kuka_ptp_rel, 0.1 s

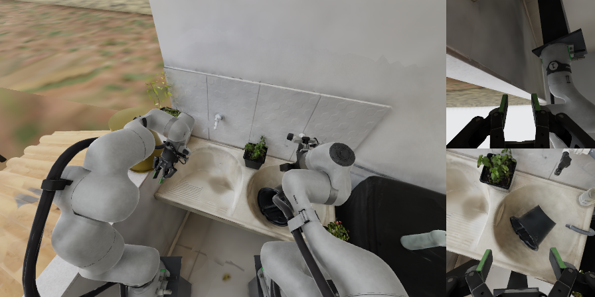R joints -4 -64 -8 -161 -4 125 -5, 342 -366 398, 46 0 -89, -1 -100 0, 91. L joints -5 4 -13 -115 17 73 20, 360 271 303, -59 46 -66, -62 -79 -1, 42. Camera -117 -41 1072, 66 -1 -75, -1 -100 0

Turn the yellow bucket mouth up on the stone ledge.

L: PTP_REL {A1 -0.84, A2 4.01, A3 -0.08, A4 2.94, A5 1.24, A6 -3.11, A7 1.04}
